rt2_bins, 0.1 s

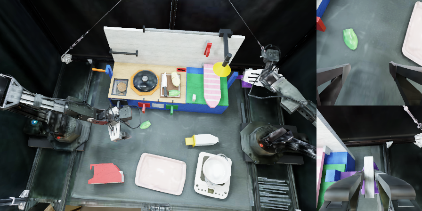R 264 -370 212, 66 3 -75, -3 -100 -6, 14. L 7 171 81, -2 -58 -81, -95 -23 19, 61. Camera -230 26 990, 38 1 -93, 6 -100 1

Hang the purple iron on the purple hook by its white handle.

0 129 131 128 128 128 128 255 128 128 128 128 128 128 0
